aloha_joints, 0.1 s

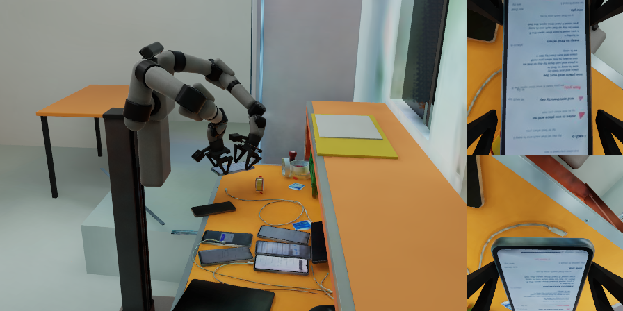R joints -76 36 -95 -123 -57 -31 -55, 253 19 118, 15 10 -98, -58 82 0, 81. L joints -70 44 -85 -91 9 -25 -69, 332 76 121, -41 -28 -86, -58 81 1, 89. Camera 482 -1755 828, -9 93 -34, 100 10 0
[-1.225, 0.773, -1.492, -1.587, 0.151, -0.429, -1.207, 0.99, -1.331, 0.622, -1.652, -2.150, -1.000, -0.539, -0.954, 0.90]

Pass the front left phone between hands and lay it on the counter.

[-1.222, 0.770, -1.491, -1.582, 0.146, -0.437, -1.207, 0.54, -1.330, 0.618, -1.652, -2.152, -1.001, -0.537, -0.955, 0.44]
